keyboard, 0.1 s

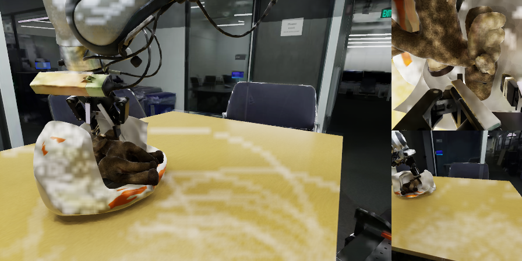R -213 162 566, 4 94 34, -99 -1 13, 47. Camera 275, 1 26 97, 100 -3 0

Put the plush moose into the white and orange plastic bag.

> w1 z8
